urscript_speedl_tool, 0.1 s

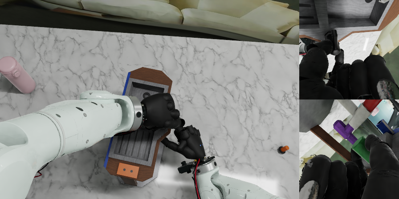R 43 961 242, -97 -17 20, -21 1 -98, 26, tips 15 -131 188, 12 -163 184, -10 -138 116, 11 -132 107, 20 -121 92. L 43 836 236, 13 96 -24, 86 1 50, 15, tips 3 140 190, 5 166 193, -10 135 108, 3 134 100, 19 124 93. Camera 1122, 0 94 34, 100 0 0

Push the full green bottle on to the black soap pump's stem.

speedl(in_tool([0.000, 0.000, 0.000, 0.00, 0.00, 0.00]), a=5) # right
rq_move(254) # right
set_thumb([0.000, 0.000, 0.000]) # right
set_index([0.000, 0.000, 0.000]) # right
set_middle([0.000, 0.000, 0.000]) # right
set_ring([0.000, 0.000, 0.000]) # right
set_little([0.000, 0.000, 0.000]) # right
speedl(in_tool([-0.006, -0.002, -0.001, 0.17, 0.01, 0.64]), a=5) # left
rq_move(255) # left
set_thumb([0.000, 0.000, 0.000]) # left
set_index([0.000, 0.000, 0.000]) # left
set_middle([0.000, 0.000, 0.000]) # left
set_ring([0.000, 0.000, 0.000]) # left
set_little([0.000, 0.000, 0.000]) # left
